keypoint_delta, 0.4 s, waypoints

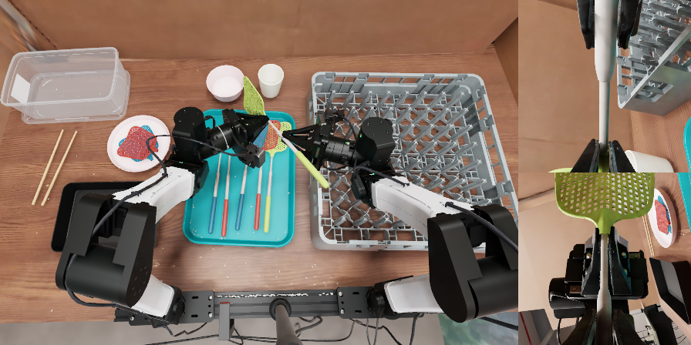R 61 582 291, -95 9 31, -1 96 -29, 9. L 7 596 341, 86 15 49, 0 96 -29, 8. Camera 793, 0 94 33, 100 1 0

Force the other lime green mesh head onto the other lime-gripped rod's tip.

R499501499501508498501491502 L501500499501521490502479503
